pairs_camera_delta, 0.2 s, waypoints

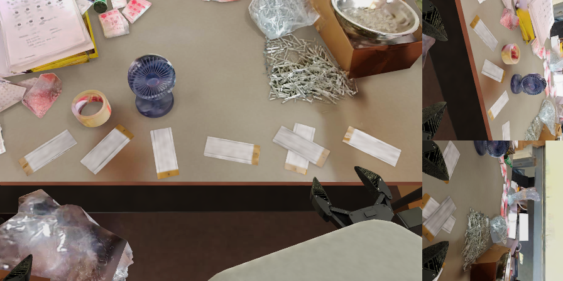R 267 64 703, -24 -70 67, 97 -23 11, 92. L -387 204 627, 25 -43 87, 95 27 -14, 92. Camera 815, 0 -45 -89

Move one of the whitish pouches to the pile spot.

R: position x=-5 y=-1 z=+2 rotation rx=-1.0 ry=-0.5 rz=-1.3
